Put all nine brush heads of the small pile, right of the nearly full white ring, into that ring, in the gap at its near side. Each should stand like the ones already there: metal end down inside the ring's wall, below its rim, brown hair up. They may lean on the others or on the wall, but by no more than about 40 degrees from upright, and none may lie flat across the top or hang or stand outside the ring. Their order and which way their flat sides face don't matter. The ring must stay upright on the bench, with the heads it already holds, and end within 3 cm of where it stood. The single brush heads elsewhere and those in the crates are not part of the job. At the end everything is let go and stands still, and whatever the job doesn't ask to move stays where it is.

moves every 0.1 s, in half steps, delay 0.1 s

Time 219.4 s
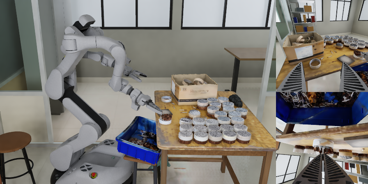C520 R542698685579540453546513588003e470595686 L515667778586540468465500406119e361611831

R497514499
R497508499
R496504500
R497502497e499506485
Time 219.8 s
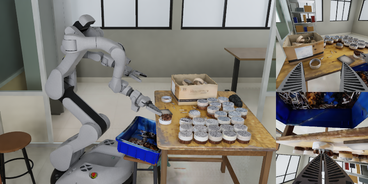C520 R542699685579540453546513588003e469597686 L515667778586540468465500406119e361611831

R499502496e498506484
R499504492499502503514
R499502498501500502506
hold
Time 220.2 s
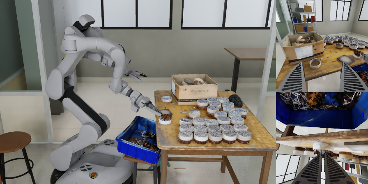C520 R541700685579540453545513588010e469598684 L515667778586540468465500406119e361611831

hold
hold
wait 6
R497498503
R493496505
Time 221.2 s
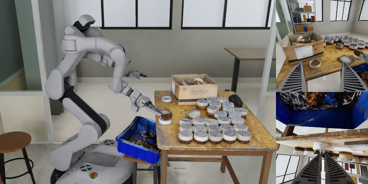C520 R541700685579540454545513588009e469597683 L515667778586540468465500406119e361611831

R484488510500500506500
R479480512500500511500
R479464508498500518500
R477452502499502522500
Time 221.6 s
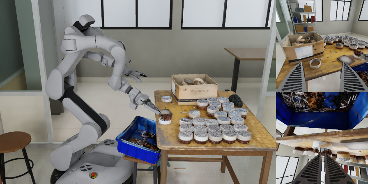C520 R537696688576547455543515589009e470591682 L515667778586540468465500406119e361611831

R487450475507512512500
R496458448512520504500
R493480424518526504500
R488494409522528502500
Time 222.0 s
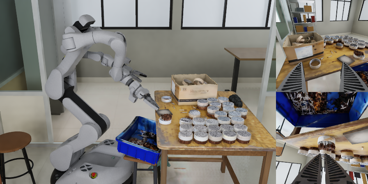C520 R536689683570554452550512586009e469581673 L515667778586540468465500406119e361611831

R485504395522530502500
R484508393522530502500e463484405
R483508395523530504500e455486406
R486506403524528502500
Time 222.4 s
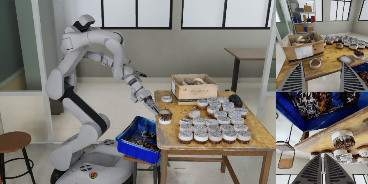C520 R534689664559563449565500576009e463578655 L515667778586540468465500406119e361611831

R487506411522528502500
R484506423520526503500
R492502456511516502500
R495500481503506503500
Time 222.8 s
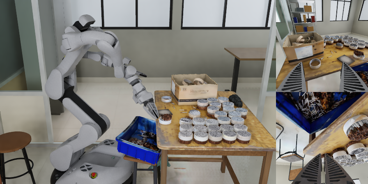C520 R532690648550571450577490563009e454577640 L515667778586540468465500406119e361611831

hold
R497502497
R497504497
R497504497
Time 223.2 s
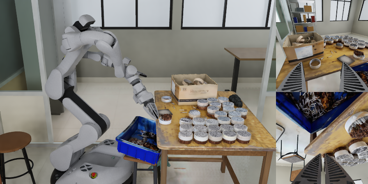C520 R532690648550571450577490563009e453577639 L515667778586540468465500406119e361611831

hold
hold
hold
hold
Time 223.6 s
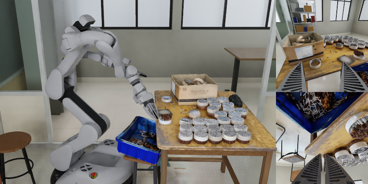C520 R532690647549571450577491563009e453577639 L515667778586540468465500406119e361611831

hold
hold
hold
hold
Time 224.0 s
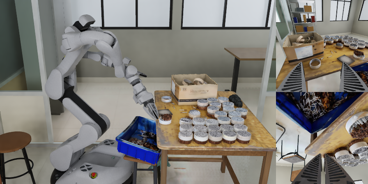C520 R532690647549571450578491562009e453577639 L515667778586540468465500406119e361611831

hold
hold
hold
hold
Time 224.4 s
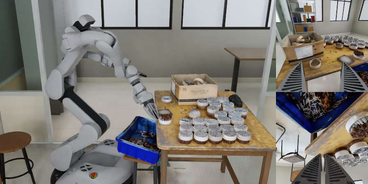C520 R532690647549571450578491562009e453577639 L515667778586540468465500406119e361611831

hold
hold
hold
hold
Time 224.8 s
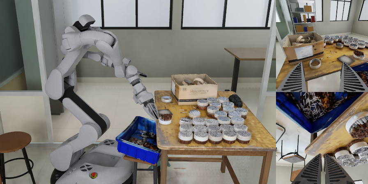C520 R532690647549571450578491562009e453577639 L515667778586540468465500406119e361611831

done
